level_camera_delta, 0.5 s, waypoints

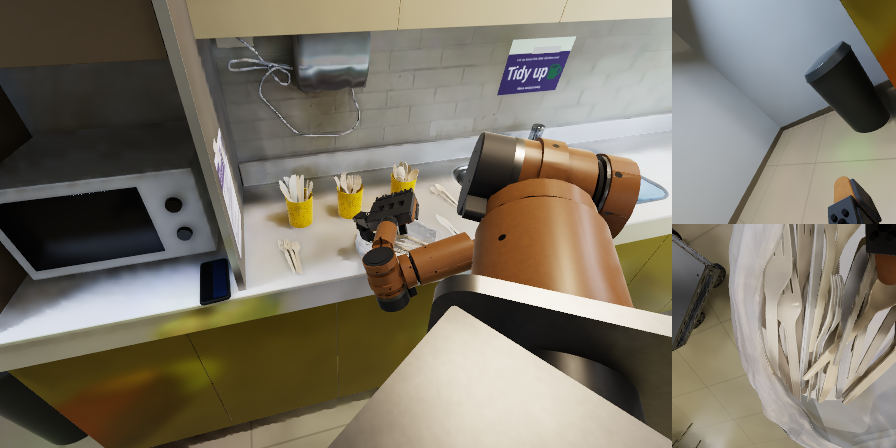R 170 657 786, 21 98 0, -74 16 -65, 34, tips -96 -79 144, -93 -110 148, -70 -128 146, -37 -90 43, -19 -109 34. L -735 930 -44, -83 41 39, 45 8 89, 151, tips -95 46 167, -183 208 116, -160 232 110, -37 90 43, -18 109 35. Base. Head -45 38. Camera 686, -1 61 79, 100 1 0

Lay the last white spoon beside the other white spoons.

R500504500500500500499i500500500m500500500r500500500l500500500 L500500500500500500500t501500500i500500500m500500500r500500500l500500499 B500500500 E500500
